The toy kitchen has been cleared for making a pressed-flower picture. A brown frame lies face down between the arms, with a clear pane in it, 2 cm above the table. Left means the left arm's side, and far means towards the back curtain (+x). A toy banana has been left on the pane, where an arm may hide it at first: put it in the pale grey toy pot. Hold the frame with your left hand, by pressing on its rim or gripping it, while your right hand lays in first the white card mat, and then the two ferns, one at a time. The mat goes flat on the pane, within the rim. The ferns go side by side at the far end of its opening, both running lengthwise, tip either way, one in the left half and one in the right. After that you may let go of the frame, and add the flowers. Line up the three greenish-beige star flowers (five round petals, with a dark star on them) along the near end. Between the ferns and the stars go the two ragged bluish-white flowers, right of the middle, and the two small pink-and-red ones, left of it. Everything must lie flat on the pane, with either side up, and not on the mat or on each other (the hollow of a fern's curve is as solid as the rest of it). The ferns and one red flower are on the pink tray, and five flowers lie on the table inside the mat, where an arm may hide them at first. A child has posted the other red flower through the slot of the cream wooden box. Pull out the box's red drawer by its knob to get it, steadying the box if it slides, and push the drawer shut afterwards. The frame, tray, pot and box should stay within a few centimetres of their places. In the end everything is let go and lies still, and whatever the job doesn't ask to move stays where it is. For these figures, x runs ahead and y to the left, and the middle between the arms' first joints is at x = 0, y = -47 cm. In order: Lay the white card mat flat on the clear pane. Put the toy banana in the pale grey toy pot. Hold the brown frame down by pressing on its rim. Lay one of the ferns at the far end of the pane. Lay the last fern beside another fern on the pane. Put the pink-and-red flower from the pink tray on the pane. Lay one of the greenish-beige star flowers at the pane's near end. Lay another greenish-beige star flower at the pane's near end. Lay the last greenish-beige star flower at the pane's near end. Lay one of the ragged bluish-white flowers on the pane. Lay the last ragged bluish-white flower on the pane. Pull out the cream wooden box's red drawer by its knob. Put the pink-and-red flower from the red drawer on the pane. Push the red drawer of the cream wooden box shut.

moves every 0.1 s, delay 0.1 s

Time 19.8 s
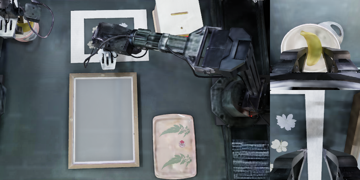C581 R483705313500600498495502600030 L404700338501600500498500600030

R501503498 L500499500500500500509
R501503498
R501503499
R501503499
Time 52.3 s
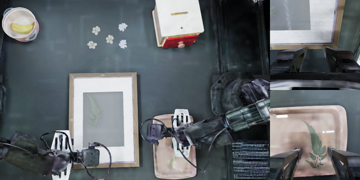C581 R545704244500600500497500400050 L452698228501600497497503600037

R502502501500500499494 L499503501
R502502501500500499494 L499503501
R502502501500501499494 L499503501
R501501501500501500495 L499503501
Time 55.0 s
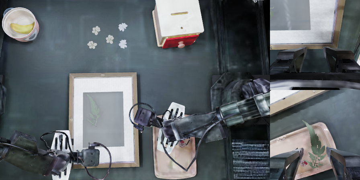C581 R533693248503600501463501407046 L452698228501600497497503600037

R462495514500523502500 L499502500
R463494514500523501500 L498503501
R463494515500524502500 L499503501
R463494514500524502500 L499503501
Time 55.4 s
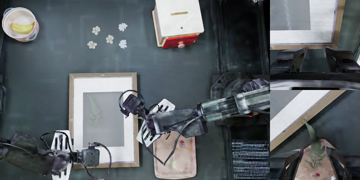C581 R522693252503600500438502422046 L452698228501600497497503600037

R462493515500524502500 L499503501
R463493515500523502500 L499503501
R462492515500523502500 L498503501
R463492515500524502500 L499503501
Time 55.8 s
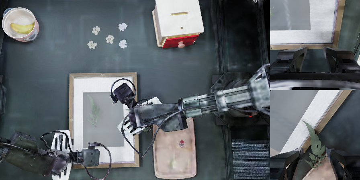C581 R510693256503600500418503443046 L452698228501600497497503600037

R463492515500524502500 L499502501
R464492516500524502500 L499503501
R464491516500523503500 L499502500
R474491511500515503500 L498503501
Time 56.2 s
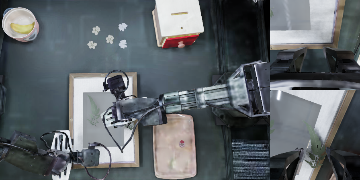C581 R499694259504600499405503469046 L452698228501600497497503600037

R476491511500513503500 L499503501
R477491510500514502500 L499503501
R476491511500515502500 L499502501
R482491510500511502500 L499503501
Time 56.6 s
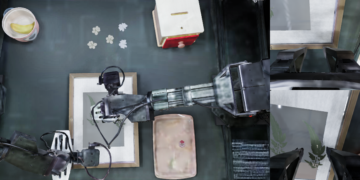C581 R492694261504600499401503485046 L452698228501600497497503600037

R487494509500507503500 L499502500
R490497506500504503500 L499503501
R490498506501504503500 L499503501
R490497506501504503500 L499503501
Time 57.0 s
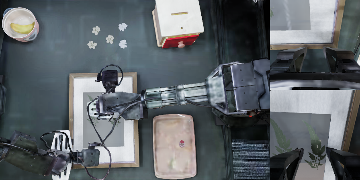C581 R490696262504600499400504492046 L452698228501600497497503600037

R491498507501503503500 L499503501
R491497507500503503500 L499503501
R491497507500503503500 L499503501
R492493506500503503500 L499503500
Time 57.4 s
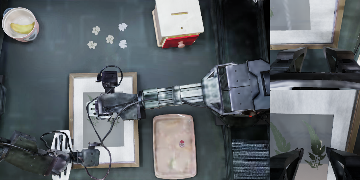C581 R489699262504600499400504495046 L452698228501600497497503600037

R492491506501502503500 L499503501
R493491505501502503500 L499503501
R494491506501502503500 L499503501
R494491506 L499503501
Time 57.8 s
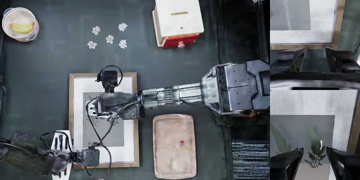C581 R488699262504600499400503496046 L452698228501600497497503600037

R494491506 L499503501
R495491505 L499503501
R496493503 L499503501
R497493501 L498503501
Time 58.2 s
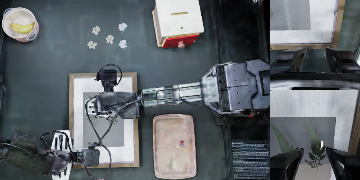C581 R487699264502600499400502497046 L452698228501600497497503600037

R499494501 L499503501
R499495501 L499502500
R499497500 L499503501
L499503501
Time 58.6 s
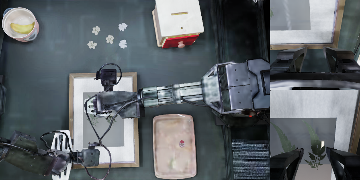C581 R487697264501600499400501497046 L452698228501600497497503600037

L499503501
L499503501
R500499500500500500514 L499502501
R500499500500500500511 L499503501
R500499500500500500506 L499503501
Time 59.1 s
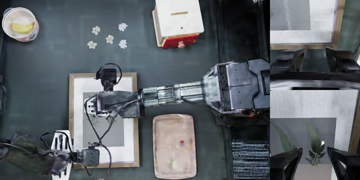C581 R486697264501600499400501497053 L452698228501600497497503600037

L499502500
L499503501
L499503501
R512492497500496500500 L499503501
R524483494500492500500 L499503501
R525484493500492499500 L499503501
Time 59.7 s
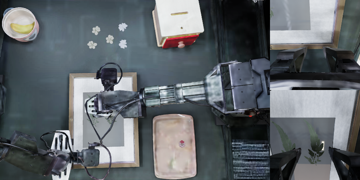C581 R488695264500600499400500495056 L452698228501600497497503600037

R532494490500491498495 L499503501
R539503486500488498495 L499503501
R544506484500486498494 L499503501
R533506486500489498500 L499503501
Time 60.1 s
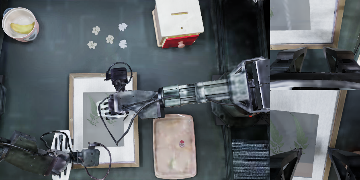C581 R498690262500600499401500485051 L452698228501600497497503600037

R533507488500490498494 L496489504
R539508488500488498495 L494475508
R544508485500486498500 L495463510500500500500
R533507487500490498500 L499468507
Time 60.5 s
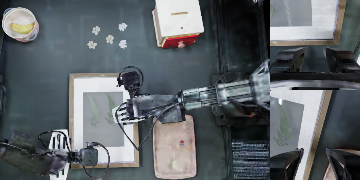C581 R509690260499600499404499472045 L450695229498600499498501600037

R534508488500490498495 L504480519499502498500
R539509488500488497495 L507488531499504498500
R544509486500486497500 L507492542499504498500
R534510489500490497500 L505493531
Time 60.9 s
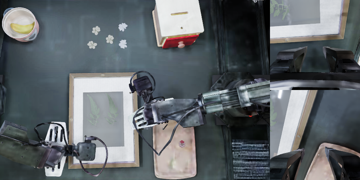C581 R521690257499600499408499460041 L449690236498600499503501600037

R534510489500490497495 L505494530499502498500
R540510489500489497495 L505496533499504498500
R545510487501487497500 L506497541499504498500
R535510490501490497500 L506496531
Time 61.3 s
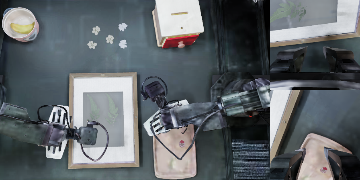C581 R532690254499600499414498450036 L450690248498600498509502600037

R521509494501494497500 L505496530500502498500
R512510498501497496500 L504497534500504498500
R508510499501498496500 L505497541500504498500
R508510499501498496500 L505497532
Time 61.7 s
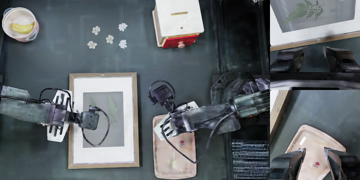C581 R537690252498600499416498445036 L451691259498600498514502599037

R507510499501498496500 L505497531500502498500
R508510499501498496500 L505497534500505498500
R506508499500499497500 L505499542500504498500
R504506499 L504498532
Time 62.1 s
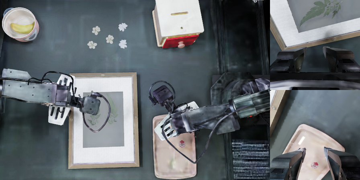C581 R538691252500600499417500444036 L452691271499600498520502598037

R502504499 L504499532500502499500
R501502500 L504501534500505499500
L506500540500504499500
L508498532
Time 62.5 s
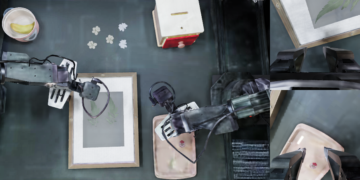C581 R539692252501600499417501444036 L451693283498600498526502597037

L507497527500501498500
L507497524500502498500
L507497522500502498500
L507497520
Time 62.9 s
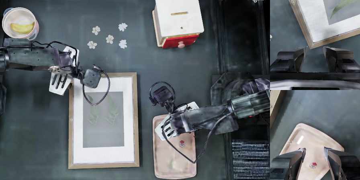C581 R539692252501600499417501444036 L452693292498600498529502596037

L506496516500501498500
L506497514
L506496512
L506496511500500498500
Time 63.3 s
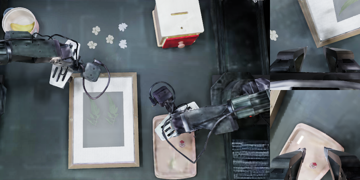C581 R539692252501600499417501444036 L452694297498600498531502595037

L506496511
L505497512500500498500
L505496509
L506495506
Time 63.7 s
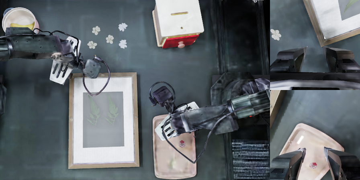C581 R539692252501600499417501444036 L452694299498600498533503594037

L506495504
L506496503
L506495503
L504496503
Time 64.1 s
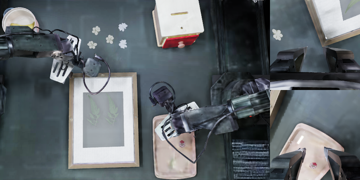C581 R539692252501600499417501444036 L453693300499600498532502595037

L502498502
hold
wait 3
L508500513
L516501526
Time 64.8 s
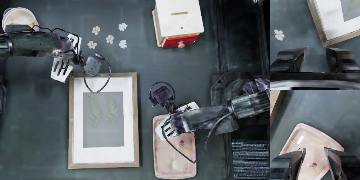C581 R539692252501600499417501444036 L454693301500600498532502595037

L511503522
L512504524500499501505
L516505527500501501505
L512503521
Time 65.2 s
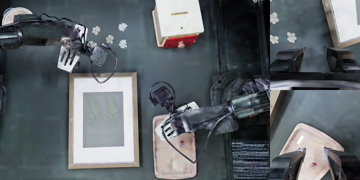C581 R539692252501600499417501444036 L459693310501600498532501595040

R507502486500498500500 L510504521
R514505474500496500500 L513503522
R516506471500495500500 L512503522
R517505469500494500500 L510507521
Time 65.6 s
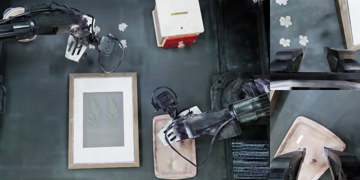C581 R542694247502600499419501442036 L464694318500600498533502595041

R517506469500495500500 L509511518
R517506471501495500500 L509512517
R513510478500496500500 L505513510
R510514486 L501514504
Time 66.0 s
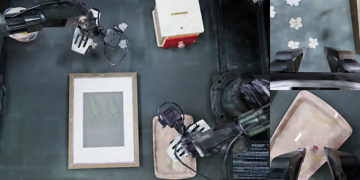C581 R548695237501600500423501437036 L467698324500600498532502595041

R507515490 L500513501
R506513492 L499512499
R505511493500499500500 L497511498
R504506495 L496508498
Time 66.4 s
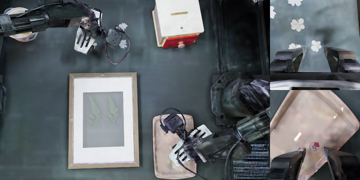C581 R550700234501600500423501436036 L468701326501600499532501595041

R503506498 L495508498
R502507499 L495508498
R502509500 L495509498
R502509500 L496509498
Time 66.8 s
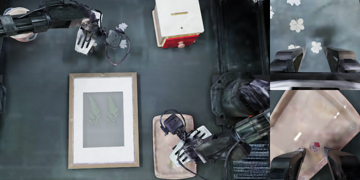C581 R550702233501600499424500435036 L468703326501600499532501595041

R502508499 L495508498
R502505500 L495506498
R502502500 L495504498
R502502500 L496503498
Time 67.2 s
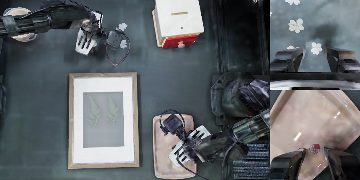C581 R550704233501600499424500435036 L468705326501600499532501595041

R501501500 L495503498
R502502500501500499495 L496503498501500501495
R502502500501500499495 L496502498501500501495
R502501500501500500495 L497502498500500501495
R501501500500500500495 L497503498500500501495
R502502500500500499495 L497503498500500501495
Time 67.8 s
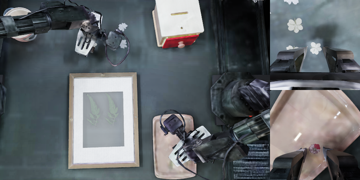C581 R550704233501600500424500436031 L468705325501600499533501595035

R502502500501500499495 L497503498500500501495
R502501500500500499495 L498503499500500501495
R502501500500499499495 L497503498500500501495
R501501500500500499495 L497503498500500501495
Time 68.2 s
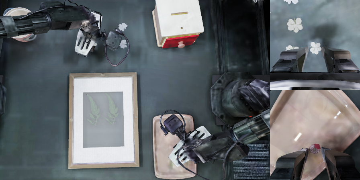C581 R550704233500600500424500436025 L468705325501600499533501595029

R501501501500500499495 L498502499500500501495
R502501500500500499495 L499502499500500501495
R502501501501500499495 L498503499500500501495
R501501500501500499495 L498502499500499501495
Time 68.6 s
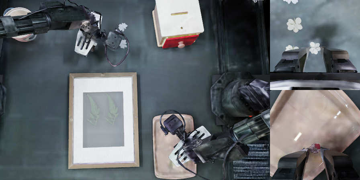C581 R550704233501600499424500435021 L468705325501600499533501595025

R501501501501500499495 L498503499500500501495
R501501500500500500508 L498502499500500501508
L498503499
L498502499
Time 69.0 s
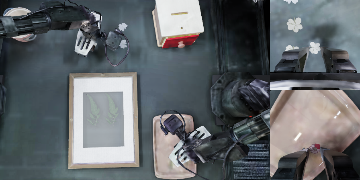C581 R550704233501600499424500435021 L468705325501600499532501595025

R502501501 L498502499
R501501501 L498503499
L498502499
R501501500 L498503499
R501501500 L498502499
R501501501 L498503499
R501501501 L499502499
R501501500 L498503499
R501501500 L498503499
R501501501 L498502499
L498502499
L499480499
R502502501 L499458499
R501501501 L502456485500498499500
R501501501 L507461473502496497500
